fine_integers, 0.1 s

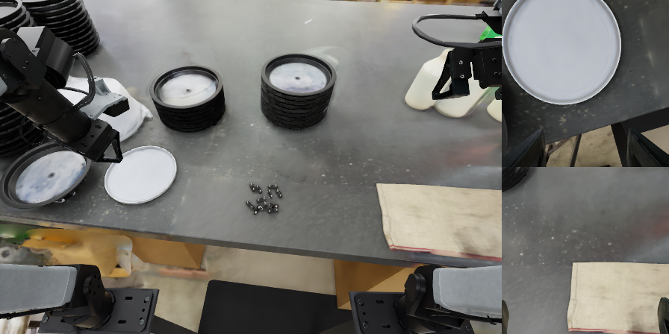R 280 -352 317, 47 -2 -88, -3 -100 1, 98. L 261 301 187, 22 -7 -97, -41 -91 -3, 55. Camera -68 -8 577, 60 2 -80, 2 -100 -2
28003,-35243,31661,30372,-365,7566,9820,26100,30076,18697,30308,-6636,3539,5494

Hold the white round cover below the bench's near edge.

28003,-35243,31661,30372,-364,7566,9820,25687,27959,12202,29206,-11421,1361,3514
